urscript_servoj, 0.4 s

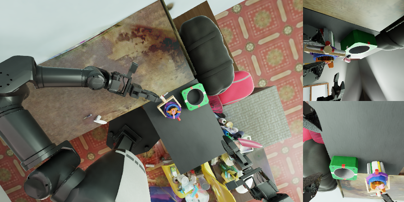R joints 72 -112 -58 -70 29 -66 1, 469 -302 150, 23 68 -70, 22 66 72, 85. L joints 80 106 46 -116 139 14 -21, 398 102 127, 35 -88 -31, -8 -36 93, 34. Camera 416 173 819, -8 -7 -99, 66 -75 0
servoj([1.2519, -1.9613, -1.0183, -1.2304, 0.5098, -1.1472, 0.0195]) # right
rq_move(21) # right
servoj([1.3993, 1.8454, 0.8114, -2.0224, 2.4284, 0.2372, -0.3725]) # left
rq_move(162) # left

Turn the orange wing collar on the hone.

servoj([1.3563, 1.7643, 0.8103, -2.0295, 2.4060, 0.3180, -0.3691]) # left
